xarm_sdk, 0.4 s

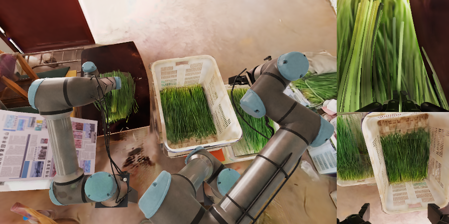R 377 -326 606, 47 3 -88, -1 100 3, 88. L 670 449 72, 0 0 -100, -24 97 0, 6. Camera -97 8 1248, 47 -3 -88, -2 -100 2
right.set_servo_cartesian([377.1, -325.5, 606.3, 178.0, 28.2, 179.7])
right.set_gripper_position(850)
left.set_servo_cartesian([670.0, 449.2, 72.3, 179.9, 0.1, -166.0])
left.set_gripper_position(61)

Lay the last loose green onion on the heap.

left.set_servo_cartesian([671.0, 454.1, 64.5, 179.8, 0.2, -166.0])
left.set_gripper_position(63)
